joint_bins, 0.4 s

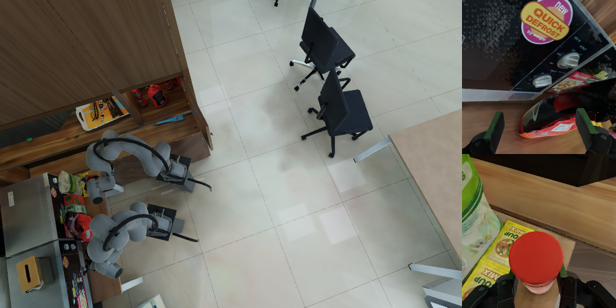R joints -9 37 47 -125 -101 110 141, 564 -9 80, 66 -46 -60, -55 -84 4, 49. L joints 18 -2 49 -156 -96 117 111, 350 519 186, 93 -10 -34, 16 -73 66, 91. Camera -619 173 2121, 6 -29 -95, -98 -21 0

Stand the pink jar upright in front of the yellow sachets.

127 127 128 128 128 130 128 26 128 128 128 128 128 128 128 255
